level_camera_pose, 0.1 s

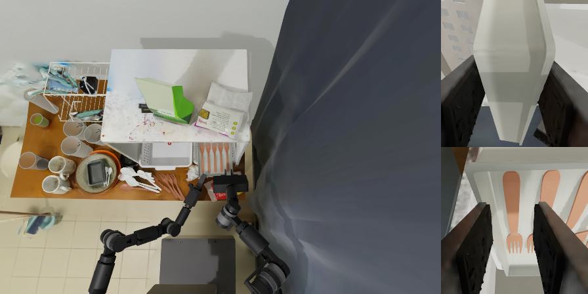R 41 1250 188, -4 82 57, -100 -1 -4, 22. L -84 1299 171, 47 -2 88, 0 -100 -2, 29. Camera 1458, 0 97 25, 100 0 0
R510813297496582557400499496022 L479825293547498588500400498029

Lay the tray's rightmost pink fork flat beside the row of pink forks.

R510813298496582557400499494022 L479825290547499589500400499000
